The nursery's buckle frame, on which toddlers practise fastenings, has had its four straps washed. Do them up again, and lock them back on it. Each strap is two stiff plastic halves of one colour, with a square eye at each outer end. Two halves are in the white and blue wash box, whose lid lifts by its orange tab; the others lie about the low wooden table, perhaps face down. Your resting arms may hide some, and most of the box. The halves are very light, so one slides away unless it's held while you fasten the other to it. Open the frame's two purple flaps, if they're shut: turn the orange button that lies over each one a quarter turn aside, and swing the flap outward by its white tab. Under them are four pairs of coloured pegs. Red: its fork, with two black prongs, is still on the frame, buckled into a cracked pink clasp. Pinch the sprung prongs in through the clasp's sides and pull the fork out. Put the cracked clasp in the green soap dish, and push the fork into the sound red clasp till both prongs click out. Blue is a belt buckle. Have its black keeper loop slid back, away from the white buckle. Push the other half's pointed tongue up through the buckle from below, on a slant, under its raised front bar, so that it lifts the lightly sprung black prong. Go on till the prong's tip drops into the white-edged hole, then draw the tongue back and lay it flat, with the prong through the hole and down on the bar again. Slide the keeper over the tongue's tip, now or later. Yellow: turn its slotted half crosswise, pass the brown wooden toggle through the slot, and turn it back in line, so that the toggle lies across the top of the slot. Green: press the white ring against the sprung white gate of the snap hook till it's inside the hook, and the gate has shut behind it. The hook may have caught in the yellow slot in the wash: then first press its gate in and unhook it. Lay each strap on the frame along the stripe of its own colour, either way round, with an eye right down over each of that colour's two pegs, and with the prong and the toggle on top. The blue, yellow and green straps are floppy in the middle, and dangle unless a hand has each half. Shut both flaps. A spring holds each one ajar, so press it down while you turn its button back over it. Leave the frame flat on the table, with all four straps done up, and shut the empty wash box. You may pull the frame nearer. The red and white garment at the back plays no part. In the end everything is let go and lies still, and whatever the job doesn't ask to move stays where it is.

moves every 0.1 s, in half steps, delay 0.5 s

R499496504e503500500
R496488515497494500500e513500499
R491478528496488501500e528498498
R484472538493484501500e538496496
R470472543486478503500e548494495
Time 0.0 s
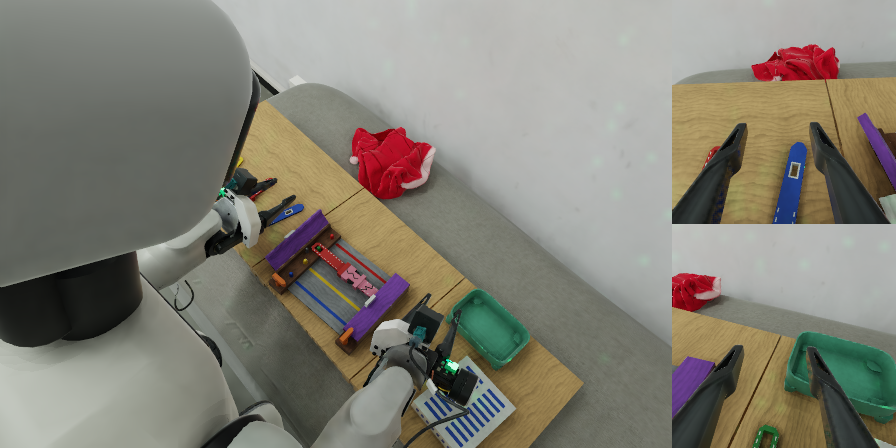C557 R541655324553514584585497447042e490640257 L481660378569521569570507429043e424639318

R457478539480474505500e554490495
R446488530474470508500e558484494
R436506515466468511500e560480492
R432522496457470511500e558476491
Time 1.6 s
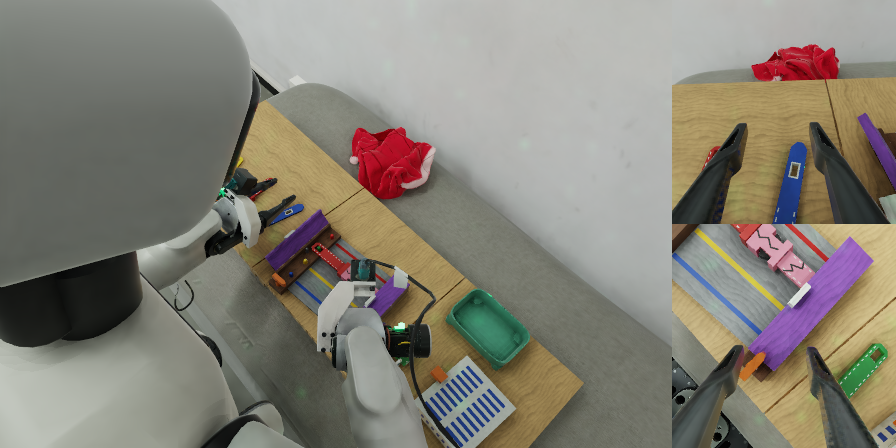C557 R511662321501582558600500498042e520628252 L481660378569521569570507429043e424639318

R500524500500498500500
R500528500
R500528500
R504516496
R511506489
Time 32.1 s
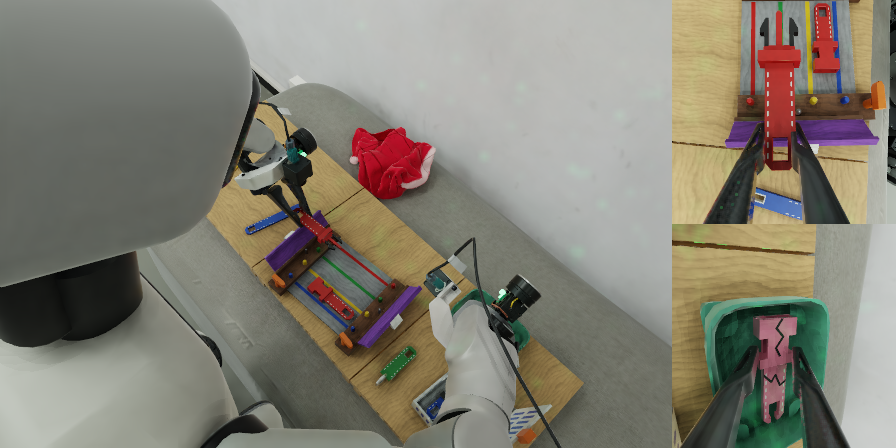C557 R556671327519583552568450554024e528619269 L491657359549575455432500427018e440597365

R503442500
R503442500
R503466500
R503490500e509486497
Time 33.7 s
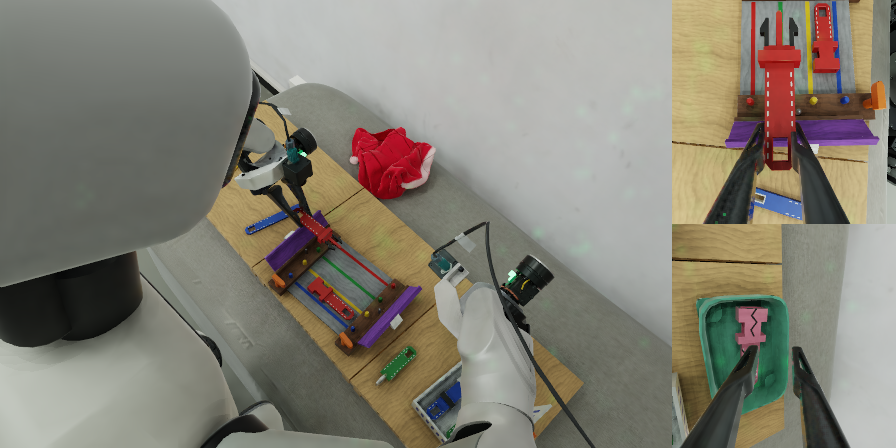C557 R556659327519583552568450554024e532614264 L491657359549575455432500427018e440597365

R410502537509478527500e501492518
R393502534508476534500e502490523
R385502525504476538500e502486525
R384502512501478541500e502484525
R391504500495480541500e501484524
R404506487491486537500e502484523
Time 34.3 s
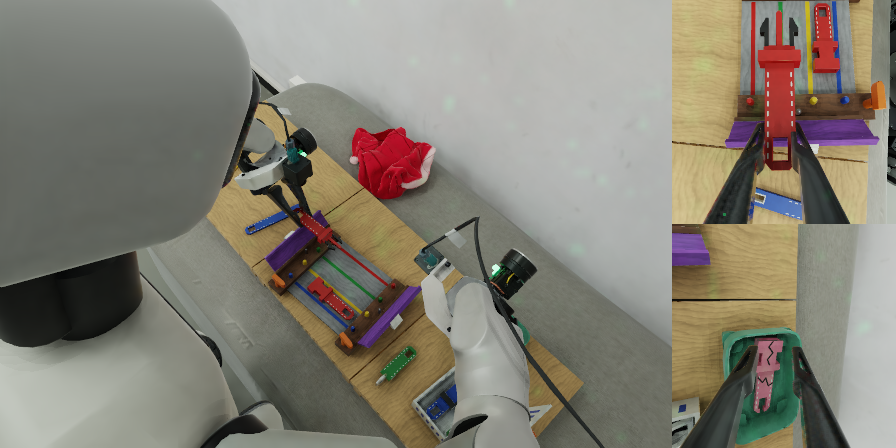C557 R544660332502582558569457559024e533613266 L491657359549575455432500427018e440597365

R421506482488492531500e501484518
R441506479488494525500e501486516
R461504482490496518500e501488513
R478502488494498508500e501492507
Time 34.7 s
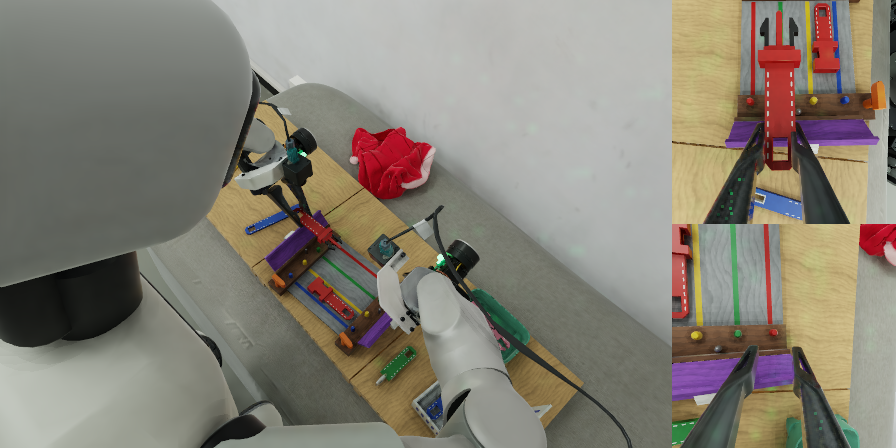C557 R519661335467576556569479569024e533610271 L491657359549575455432500427018e440597365

R492500497e500496503
hold
hold
hold
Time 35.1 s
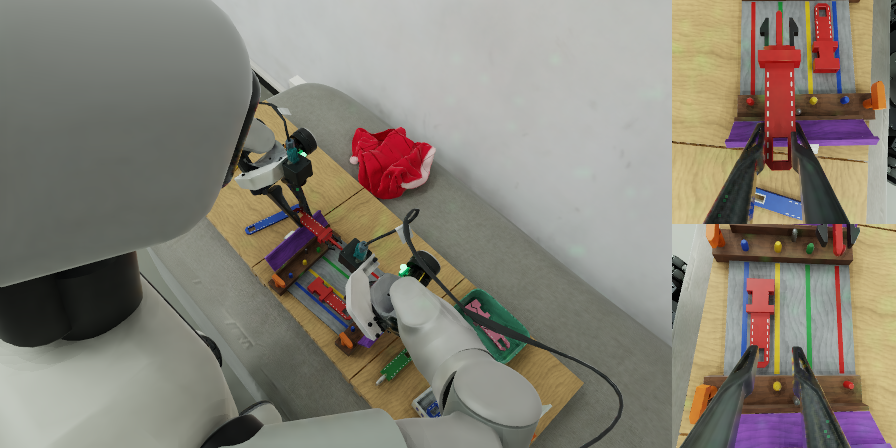C557 R506662331450573548568499573024e534607274 L491657359549575455432500427018e440597365

hold
hold
hold
R497512500
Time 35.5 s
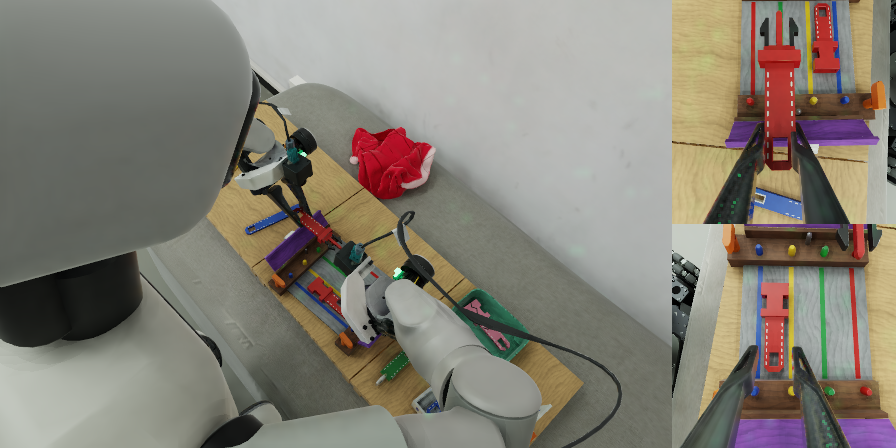C557 R505662330450572547568500573024e534607275 L491657359549575455432500427018e440597365

R496524501
R494522500
R494522500
R494526500499498501500
R496522499
R497522500500500500505
R494526500500500500505
R494520500
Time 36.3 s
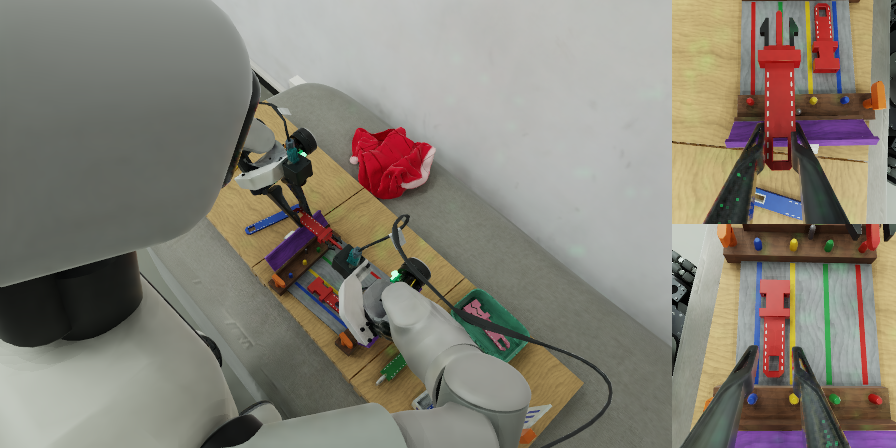C557 R504665331450572547568499573024e532609276 L491657359549575455432500427018e440597365

R499514499
R499514499
R497516497
R497516497
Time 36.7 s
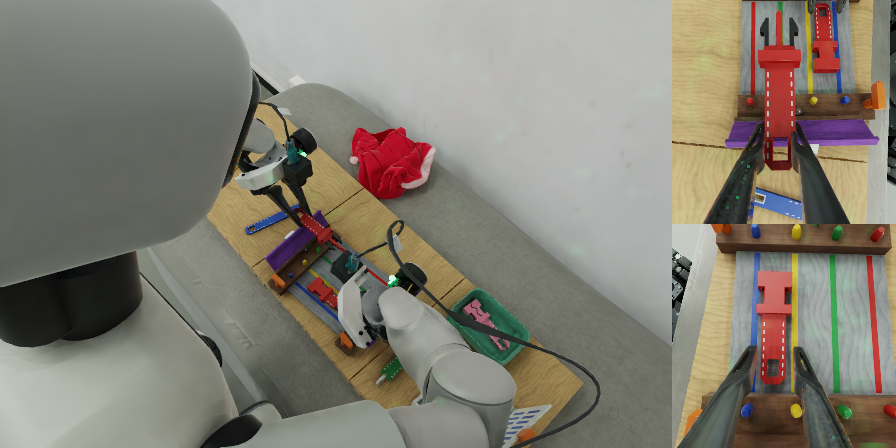C557 R504670331449572547568500574026e530612277 L491657359549575455432500427018e440597365

R499510499500498500472
R499504499500498500472
R499502499500500500483
R500502497500500500483
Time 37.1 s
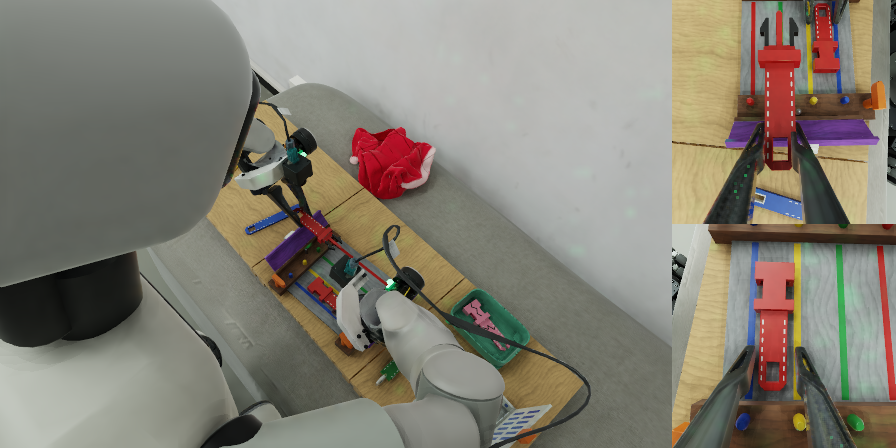C557 R504673331449572547568500574028e529614278 L491657359549575455432500427018e440597365

R500502497500500500483
R500480497
R500458497
R506440492
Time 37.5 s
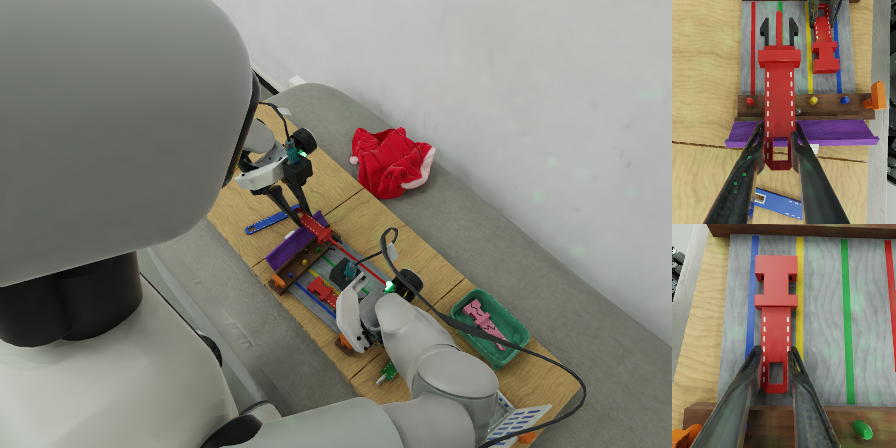C557 R503674331449572547567500574017e528614278 L491657359549575455432500427018e440597365

R507438479
R506462489
R503488500
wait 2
L503504492501500501490e504502499
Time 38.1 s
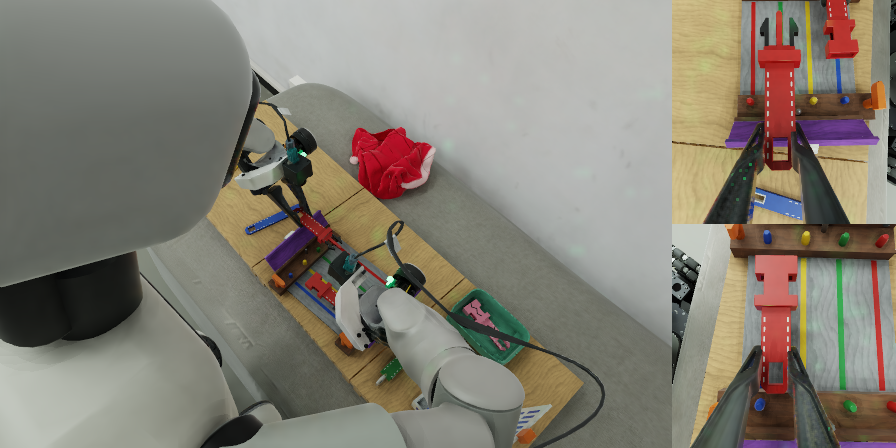C557 R503664328448572546567500574017e532609275 L491657359549575455432500427018e440597365

L512512472504500507490e507508496
L518518455507500510490e510514496
L515512461504500507490e509512494
L506504480e504504499
L503502494
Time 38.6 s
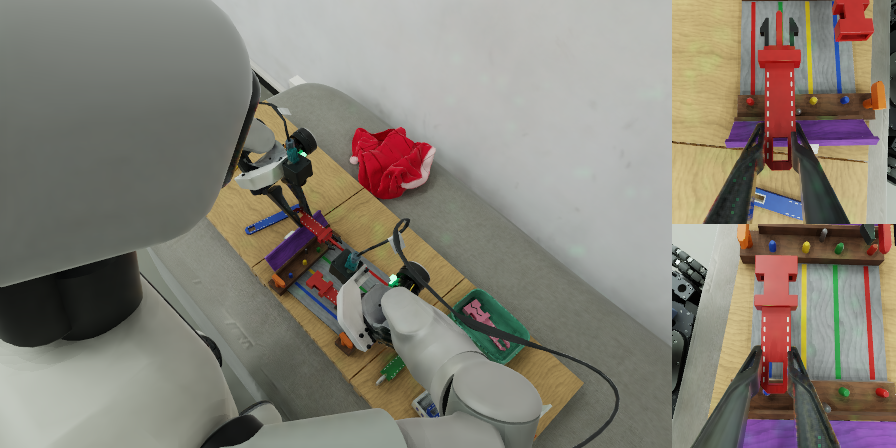C557 R504663328448572546567500574017e534607273 L491657359549575455432500426018e440597365

hold
hold
hold
R511488503496502499490e503490500
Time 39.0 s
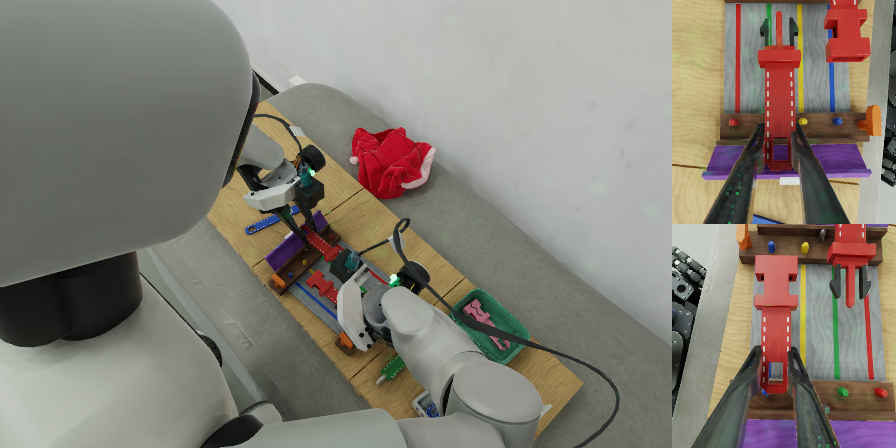C557 R504663328449572547567500574017e534607273 L493660352545579458433499426018e441599364

R535456510490504496490e511466497
R556416515489504491490e518442493
R558390514490502490490e517430486
R545392506493500490490e513436485
R525426500497498494490e507458487
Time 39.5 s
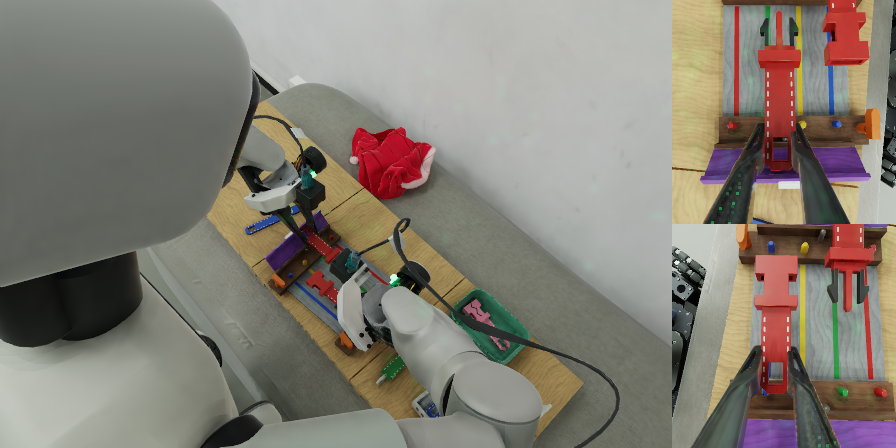C557 R505662328449573546568501574017e535604273 L493660352545579458433499426018e442599364

R508470500e501484496
R503494500
R500500500
hold
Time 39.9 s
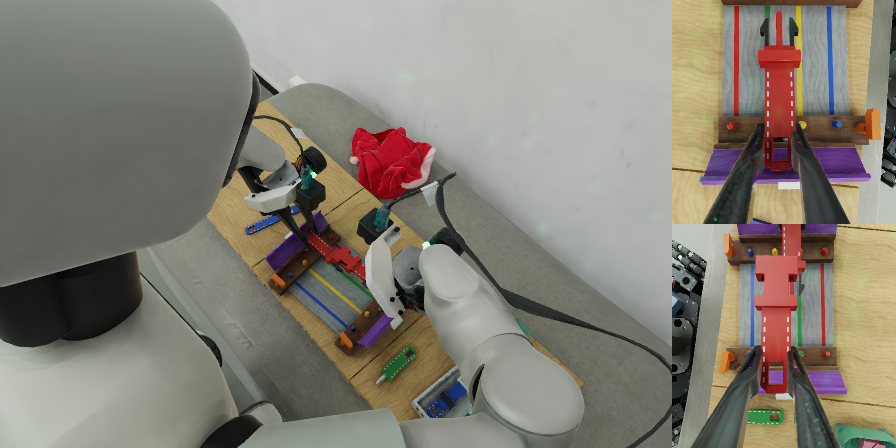C557 R515642330455580540569503572017e537595271 L493660352545579458432499426018e442599364

hold
R503514503e499506504
R507546507500502500490e494524514
R507584504e491542522
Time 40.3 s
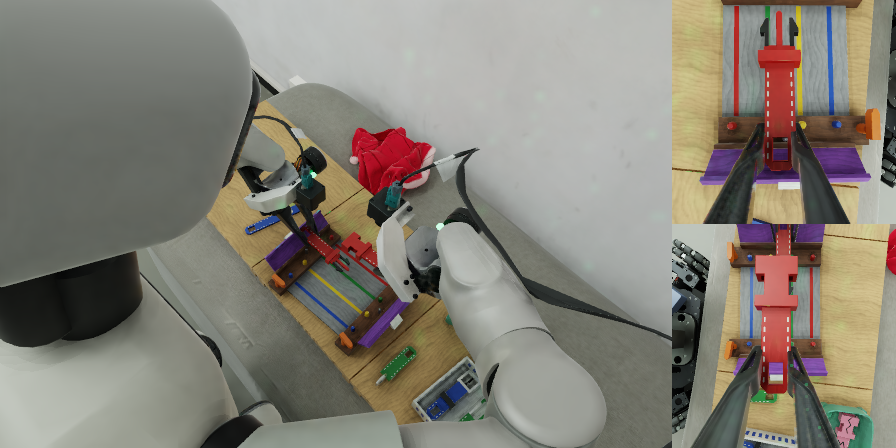C557 R516638330455580540569503573017e538592270 L493660352545579458432499426018e442599364

R504602499497500500490e485552525
R497596491496498499490e483550522
R493566490e488534514
R496528493e494514506
R499506499
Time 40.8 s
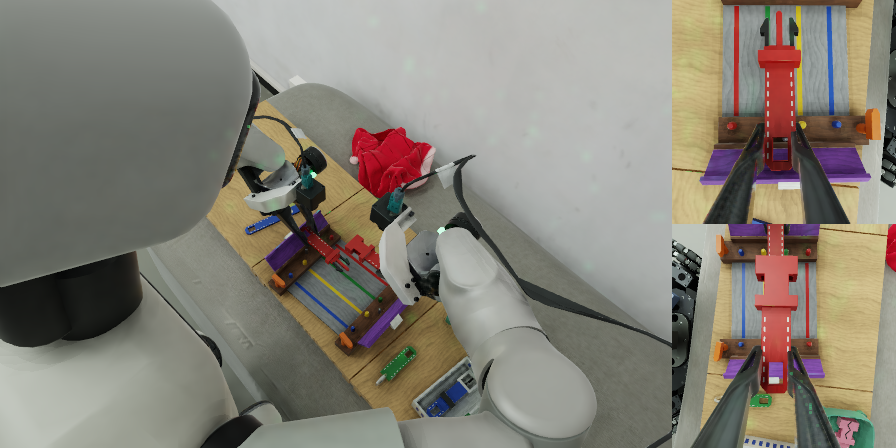C557 R518647332456580541569501572017e537595272 L493660352545579458432499426018e442599364

hold
hold
hold
R496502499 L500498500
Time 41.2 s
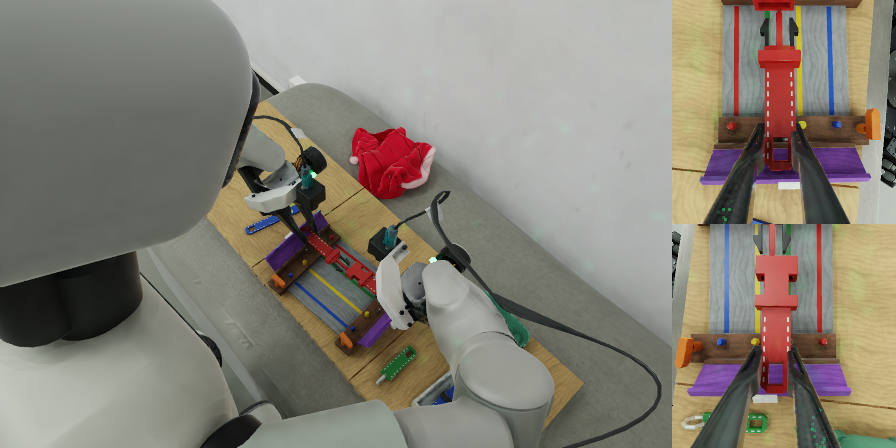C557 R518660330456581540569502572017e535602276 L493660352545579458432499426018e442599364

R493502498500498503490 L501498499
R493500498
L501500499
R499500501 L503500497
R497500503 L504500496
R496500504e498490513 L504500496
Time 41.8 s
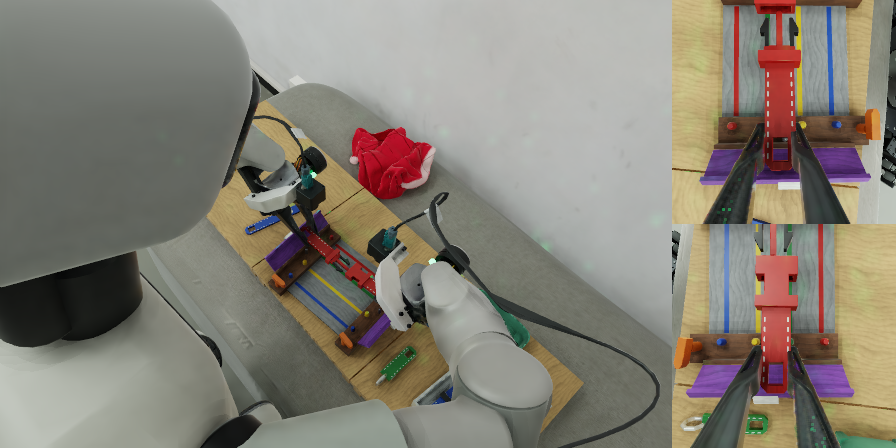C557 R517660330455580539569503573017e535603276 L494660352545579458433499426018e442599364

R496502504503500503490e498492510 L503502497499500496490
R500504503506498503490 L503504497494500491490
R499504501504500504490 L501504499494500494490e509500497
R496504501504500504490 L503504497494500497490e511498497
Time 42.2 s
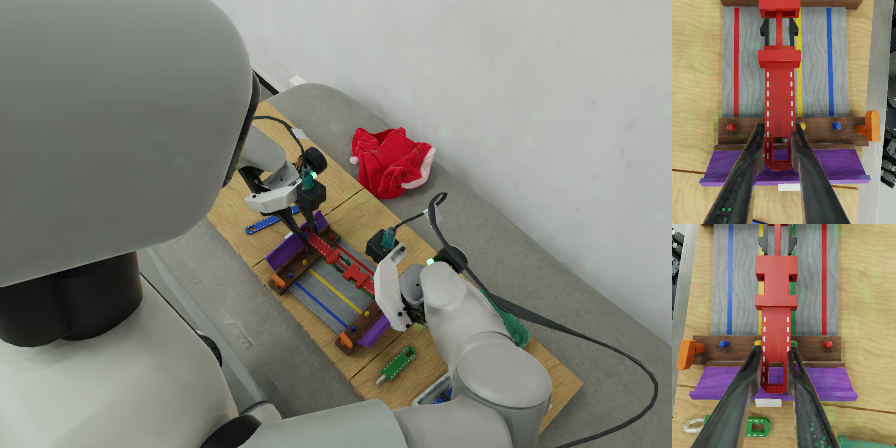C557 R517660330455580539568503573017e534603276 L494660352545579458433499426018e442599364

R497504503506500506490 L506504497496500496490
R494502503506500506490 L504502496496500496490
R493500504 L504500496
R493500504e497490514 L506500494
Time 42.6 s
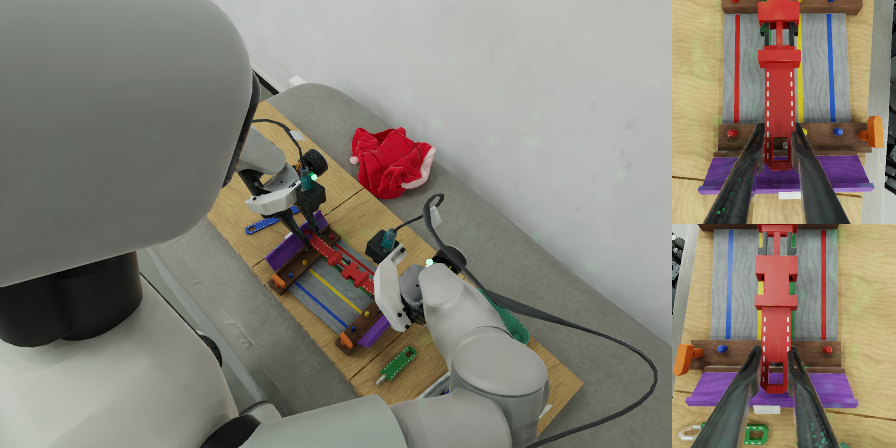C557 R516661331453578541568503573017e534602277 L494661351547576456433499426018e442600364

R491500506e497488517 L507500493
R499498504 L504498496
R496498504 L504498496
R494498506 L506498497
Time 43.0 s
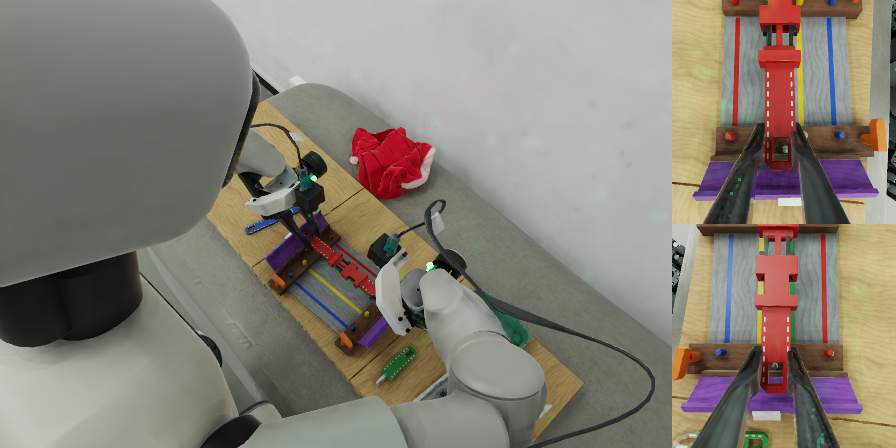C557 R516662331451576543568503573017e534603277 L495661351549575455433499426018e443600363

R494500506 L507500496
R496500504 L506500497
L503498497
hold
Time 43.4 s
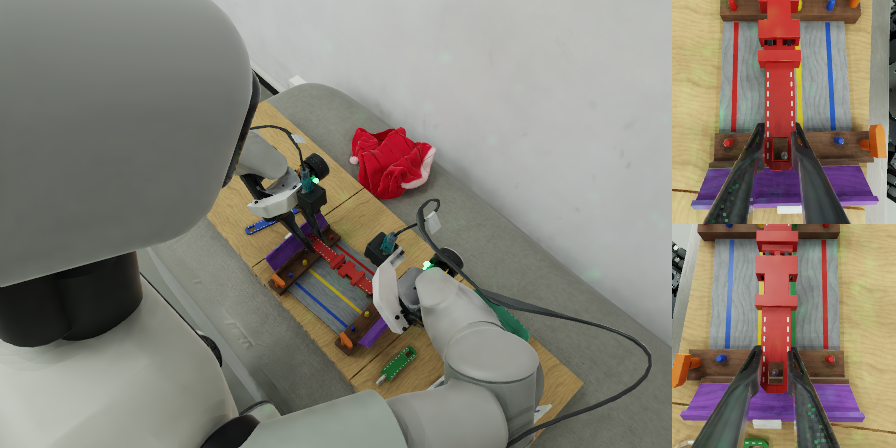C557 R515662332450575544568503573017e533602279 L496662350549575455432499426018e444600363

R500500500 L500498500
R501498499 L499498501
R503500500 L501500504
R504502501 L504502504500500497490
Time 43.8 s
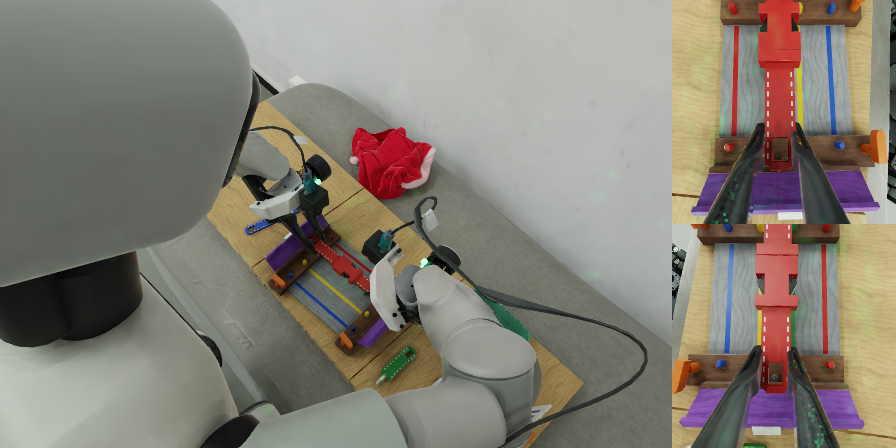C557 R515662333450575544568502573017e533602280 L496662349549575455432499426018e444600363

R504504501e497494511 L504504504
R503506503501500499490e496494513 L503504503501500499490
R506504503 L504504504
R506504503501500496490 L504504504503500497490
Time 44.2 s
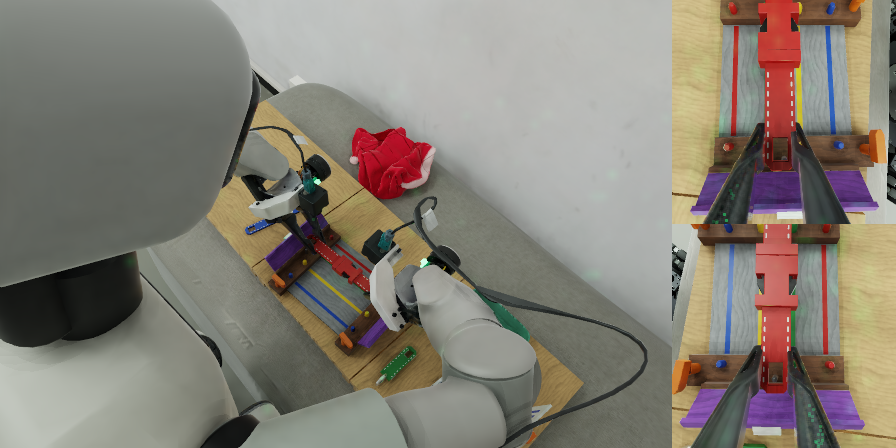C557 R515661333450575544568503573017e533602280 L496661350549574454432499426018e444600363

R504504504 L504504504
R503504503 L504504504
R504504501 L504504501501500499490
R504506501501500499490 L503504503
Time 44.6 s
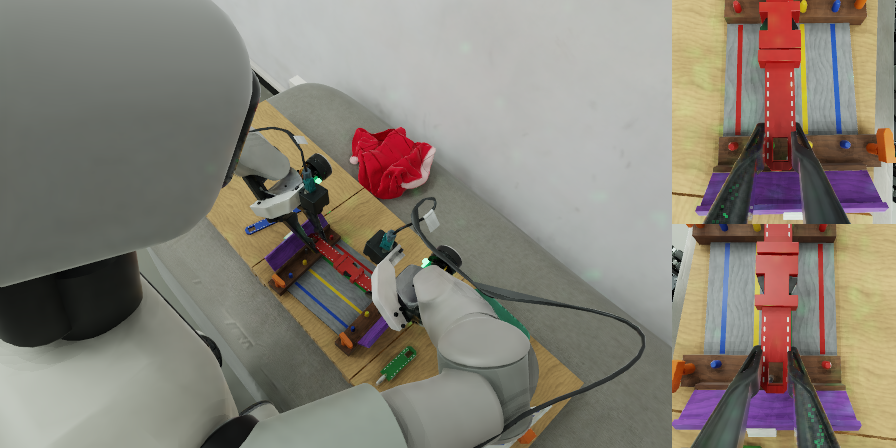C557 R515662333451575544568502573017e532602281 L497662350550574455432501426018e445601362

R503506503 L504504504501500499490
R503504503501500499490 L503504503
R503504503501498499490 L503502503501500499490
R503504503 L504504504
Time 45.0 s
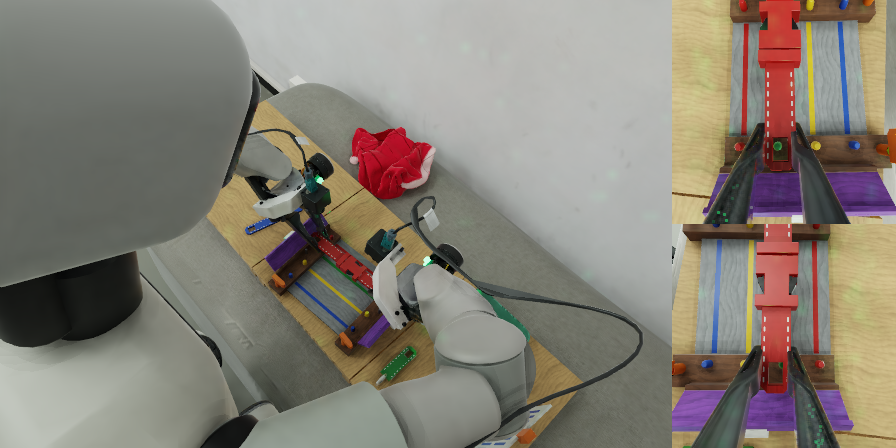C557 R516663334452575545568500573017e532602282 L498663351551574456432503426018e445602362

R503504503501500499490 L506504503503500497490
R503506503 L503504503
R503506503501500499490 L504504504
R504504501 L504504504501500499490
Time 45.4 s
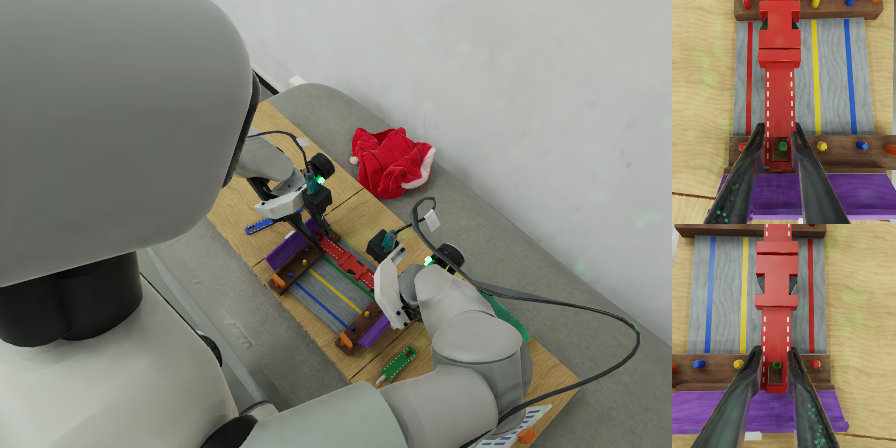C557 R517664335452575546568498573017e531603283 L498664352551574457433504426018e446603362

R503504503503500497490 L503502503
R503504503 L504504504503500497490
R504504504e494498511 L506504503
R504504504501498499490e494498511 L504504501
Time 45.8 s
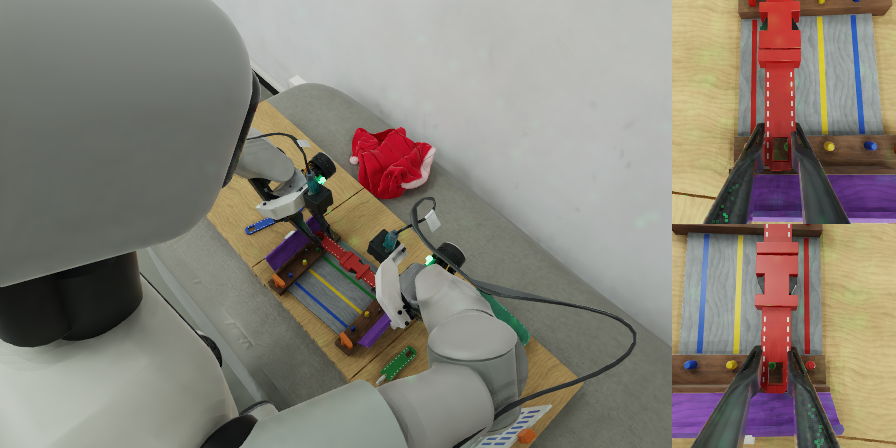C557 R518664336453575547568497573017e531604283 L499664353552574458433506426018e447603361

R506504503 L504502504
R504504501 L504504504501500499490
R503504500
R501504501500500497490 L501502501
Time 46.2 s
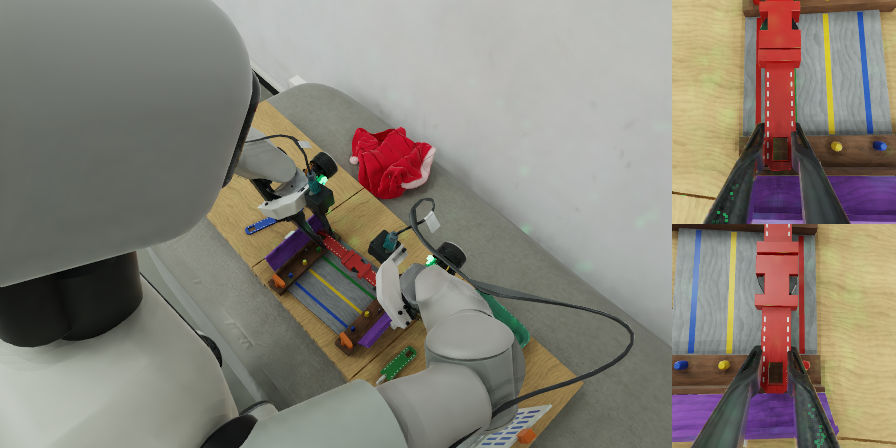C557 R518665337454575548569495573017e530604284 L500665353553574459433508427018e447604360

R503504503 L503502503503500497490
R504506501 L503504503
R504506501501500499490 L504504504
R504506501 L503504503
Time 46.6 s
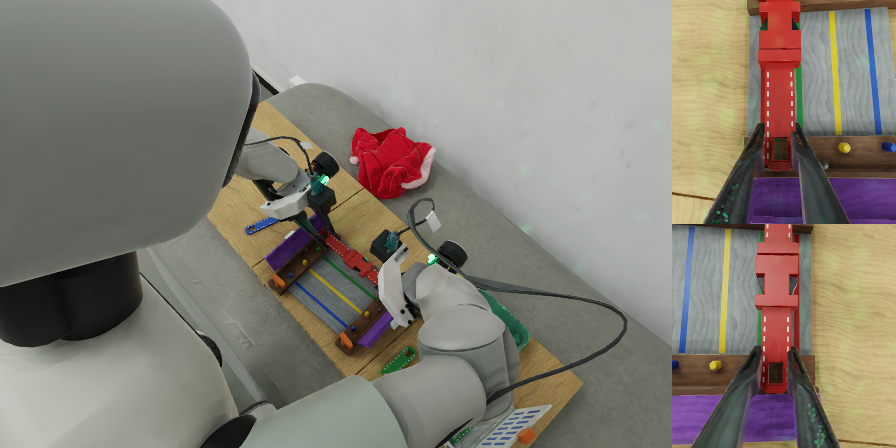C557 R519666337454575548568494573017e529604285 L501666354554574459433508426018e448605360

R504506501501500499490 L504504501501500499490
R504506501 L504504501
R503504503501500496490 L504504504503500497490
hold
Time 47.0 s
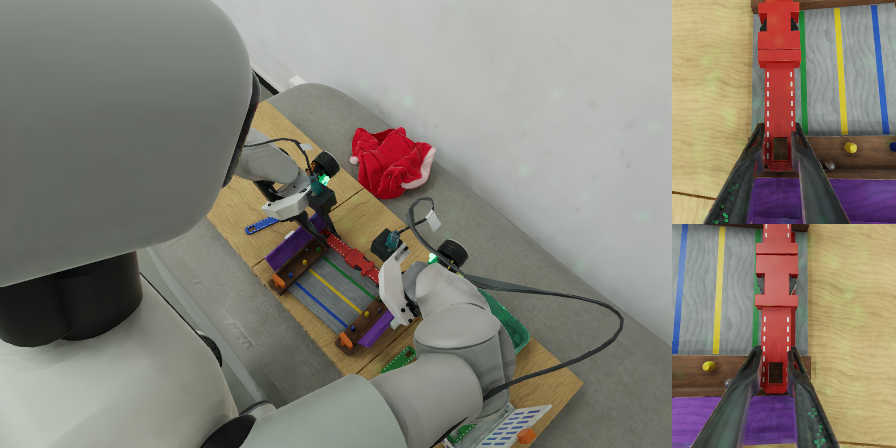C557 R520666338455575549568492573017e529605286 L501666355555574460433510427018e448606359

R503504500 L501502501
R504504501 L504504501
R504506501501500499490 L504504501
R503506503 L503504503501500499490
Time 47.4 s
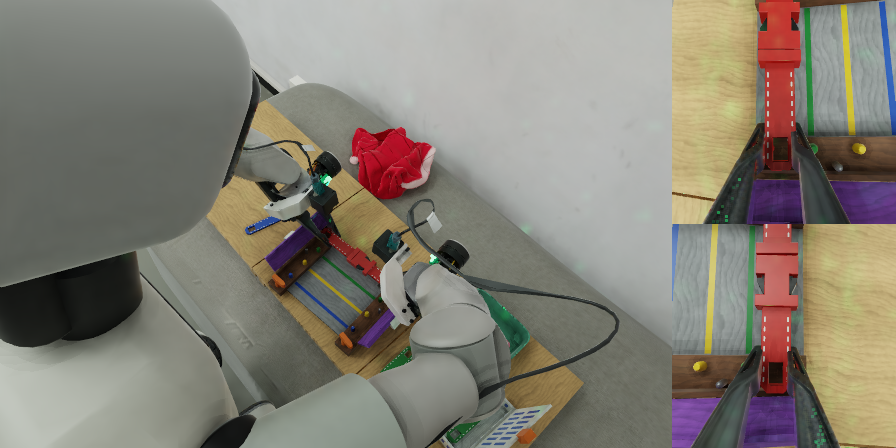C557 R520667339457575551568491573017e528606286 L502667356555574461433512427018e449607359

R503506503 L503504503
R504506501500500497490 L504504504503500497490
R504506501 L503504503
R504506501501498499490 L503504503
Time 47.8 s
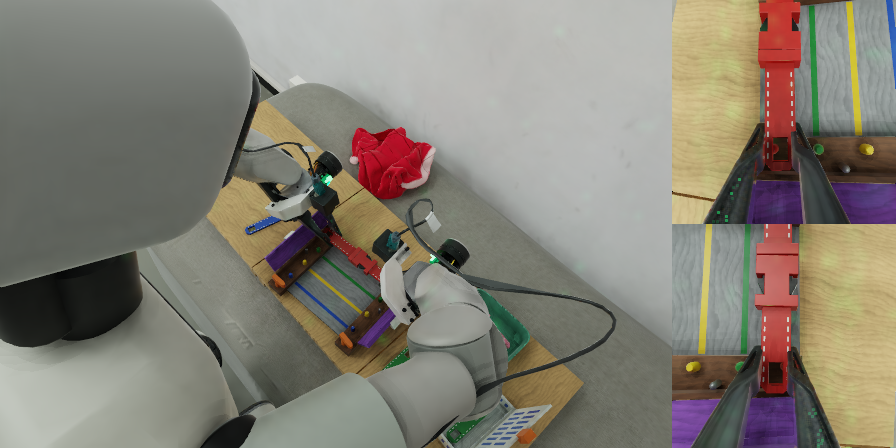C557 R521668340457575551568489573017e527607287 L503667356556574462433513427018e450607358

R503504500
hold
hold
hold
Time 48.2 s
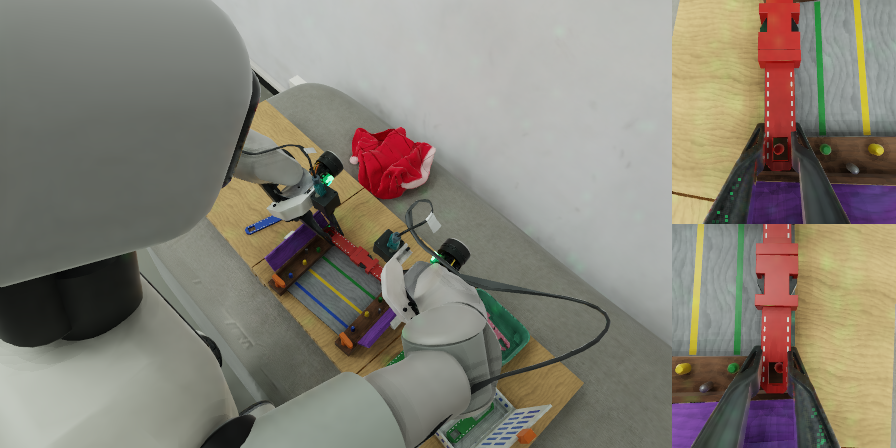C557 R521668340458574552568488572017e526608287 L503668357557573463433515427018e450608357

hold
R500508500500500497490 L500508503
R500514503 L500516506
R500518500 L500520503
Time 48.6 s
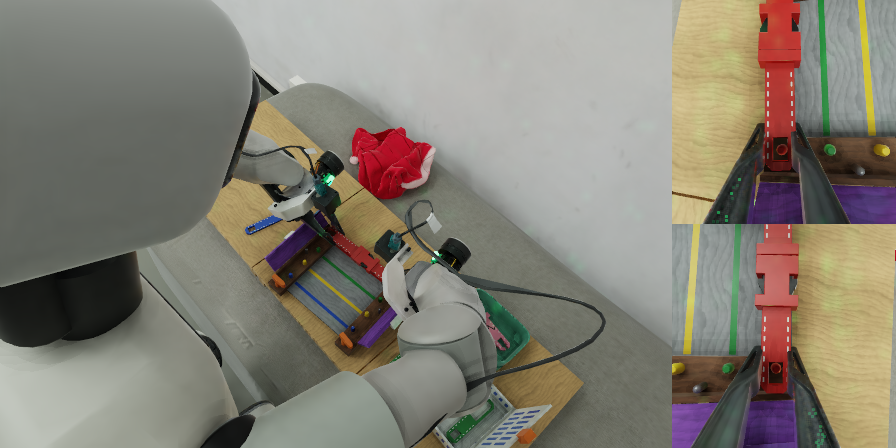C557 R522669341458574552567487573017e525609288 L504668357557573463434515427018e451609357

R499520499 L500520500
R499512499500500500514 L499512499501500499514
R499504499500500500505
hold
L500500503500500500492
L500500503500500500491
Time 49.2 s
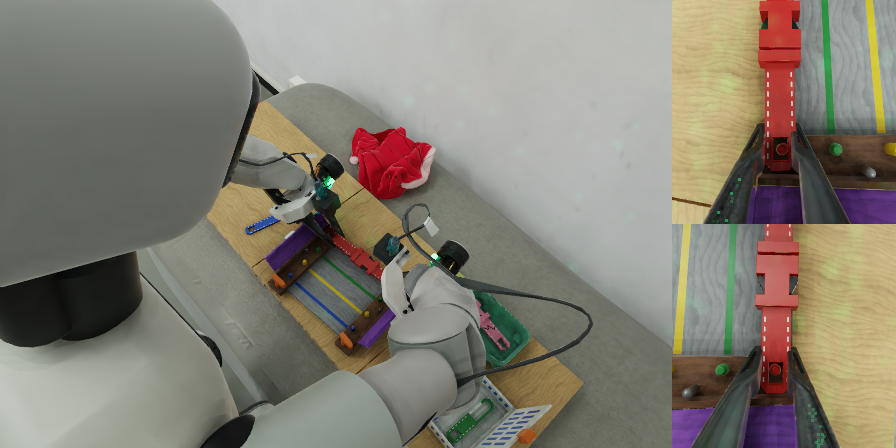C557 R522672341459575552567486573017e523612289 L504672358557573463433515427018e452612354

L500502500500500500495
hold
hold
hold
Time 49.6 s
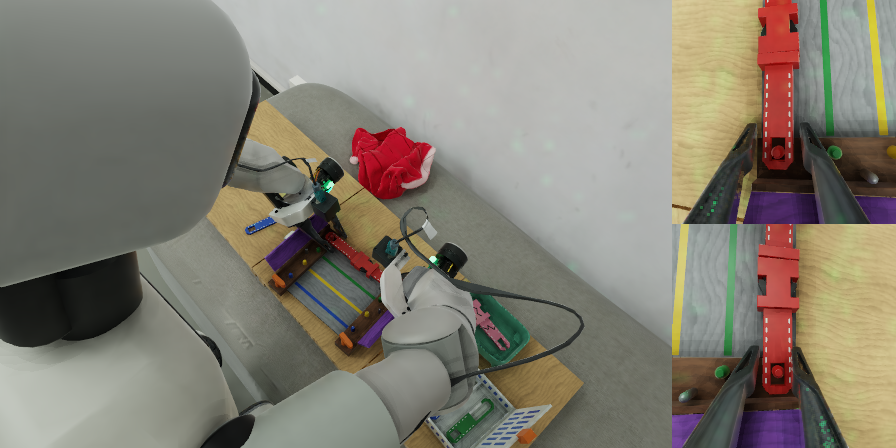C557 R522672341459575552567486573022e522613289 L504672358558573463434516427027e453613353

R501488499 L499488501
R503476497 L494476503
R507458499 L494460508
R507452496 L494454508
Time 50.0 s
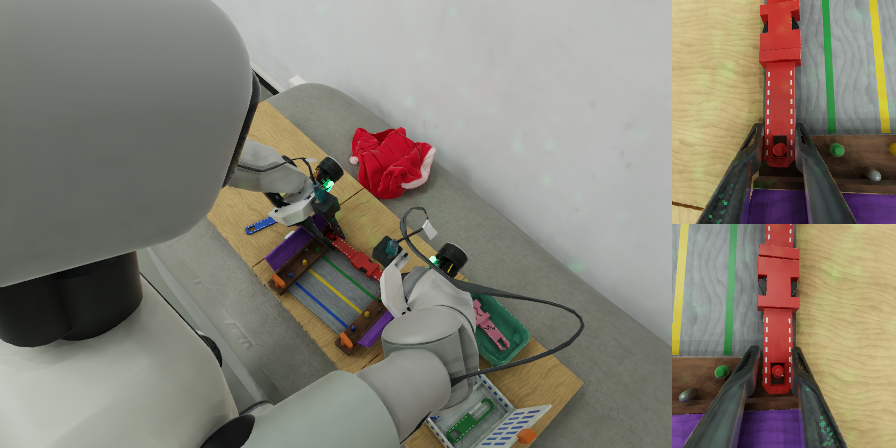C557 R522672341459575552567486573022e523612289 L503673358558573463434516427022e452613353

R510444496500502500505 L494446511500498500506
R509440494500502500505 L491442511500498500506
R506462500 L494464508
R503488503 L500490506
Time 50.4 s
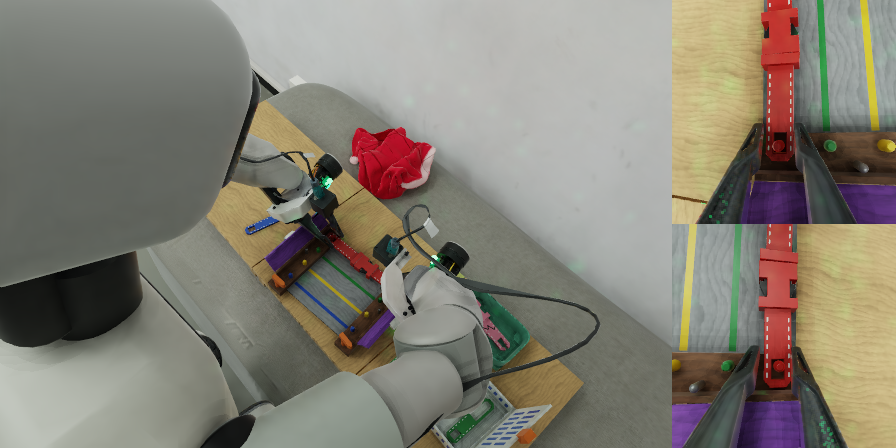C557 R522669340459575551567487573022e527608287 L502668358557573462433515427022e450608357

hold
hold
hold
hold
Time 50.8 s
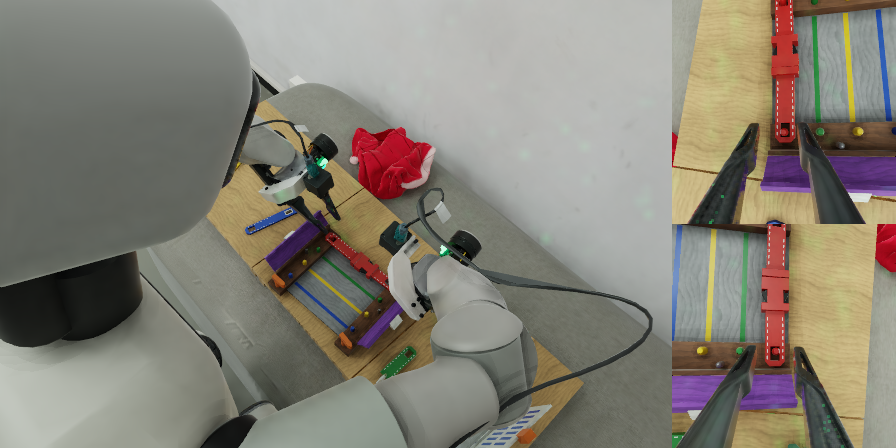C557 R524659338459575552568487572026e532600284 L501659359557573463433515427028e446601362

hold
R496500501e500502500
R486504503503498503500e499506501
R472510502501496504500e497514500
R458514502501494507500e494520500
R446516505503494511500e493526498
R435516505503496511500e490532498
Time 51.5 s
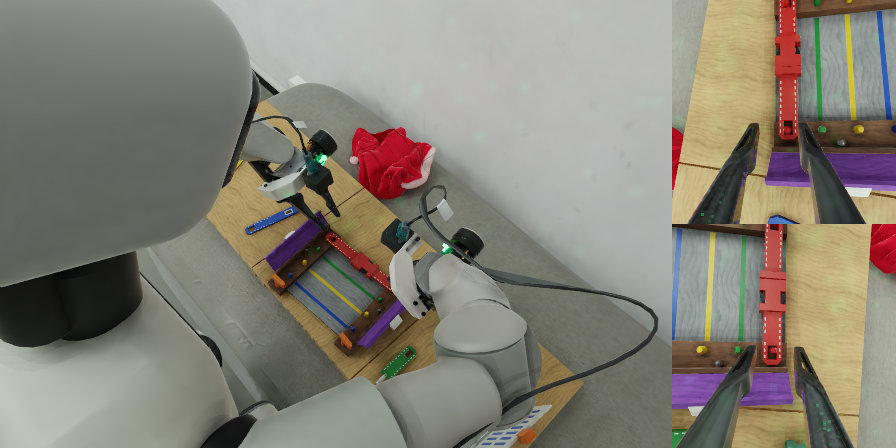C557 R524659339459575552568487572026e532600283 L501659360557573463434515427028e446600362

R428514506504496513500e490536496
R421510507507496516500e486540494
R419504509508500517500e483544491
R421496510510502519500e480546488
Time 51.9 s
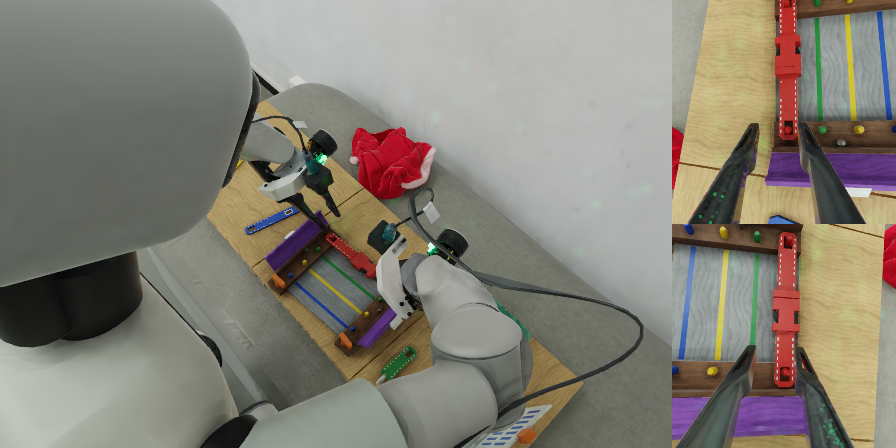C557 R516661340454572552566489574026e531603283 L501659360557573463434515427028e446600362

R426488513512506519500e478548485
R435480516512512519500e475548483
R446472519512518521500e471548478
R460468519514524520500e468548475
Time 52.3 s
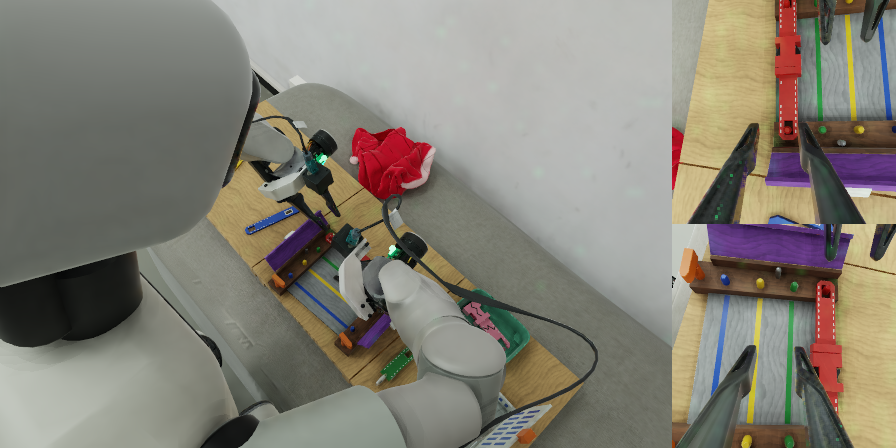C557 R500663341446564554566492575026e528611282 L501659360557573463434515427028e446600362

R478466518511528517500e465546473
R500468517508534517500e461544468
R521470513507542518500e460542464
R541478505503546517500e458538463
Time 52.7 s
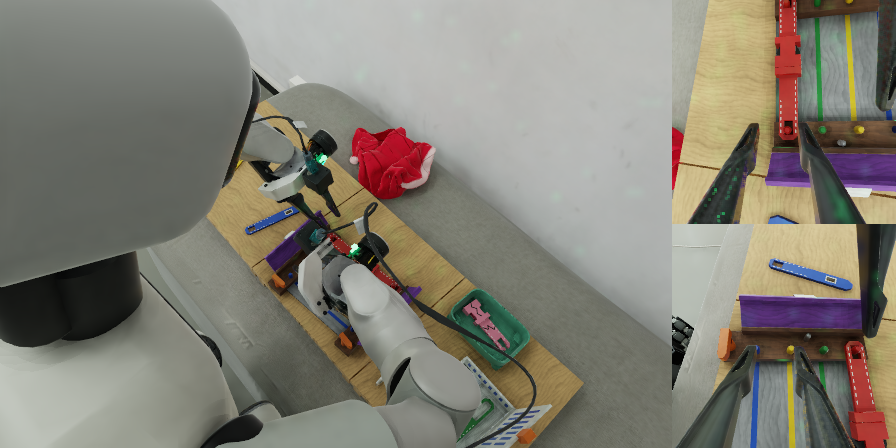C557 R486658345443551565573494568026e523621278 L501659360557573463434515427028e446600362

R559488495497550514500e457534461
R572500483493554515500e454528458
R583510470488556514500e455524457
R590520455486558511500e454520455
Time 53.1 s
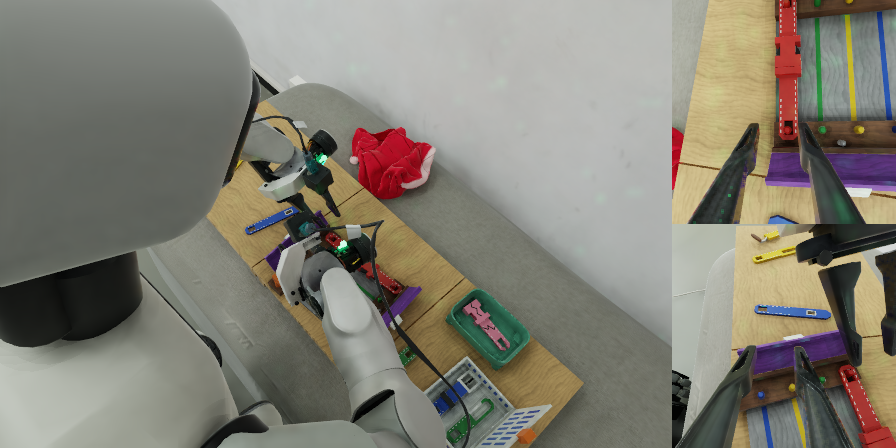C557 R486651349457539581588500547026e515630272 L501659360557573463434515427028e446600362

R593528438481558510500e454514455
R589536422477556511500e454510455
R584540411477554508500e455506457
R575542399476554507500e458502460
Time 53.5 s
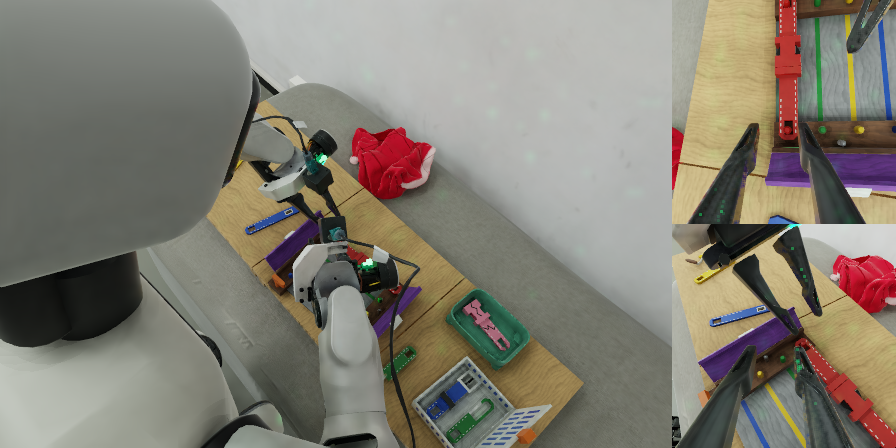C557 R502651346488540591599510509026e506637263 L501659360557573463434515427028e446600362

R565538395473550507500e461498463
R554534395473544507500e465496467
R543530397476540504500e468494470
R533524404479536504500e471492473
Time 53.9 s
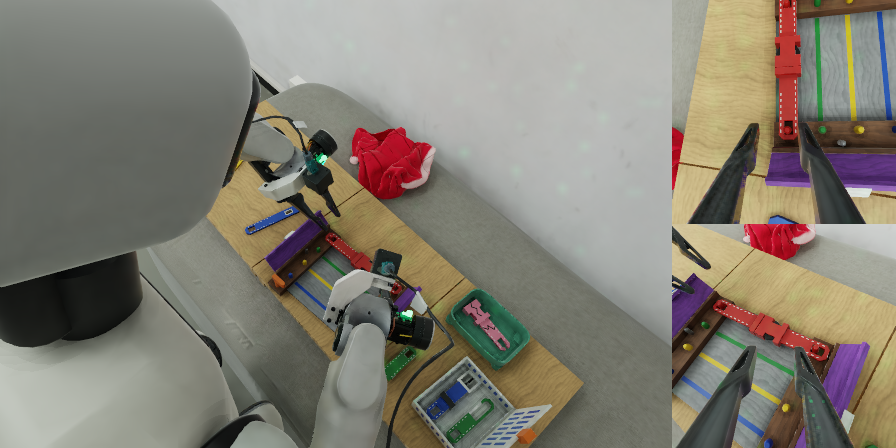C557 R521657330522554581593514466026e497639255 L501659360557573463434515427028e446600362

R524518418482530504500e476494478
R517512434484524501500e483494483
R511508451489518500500e487494487
R505504470493510501500e493496493
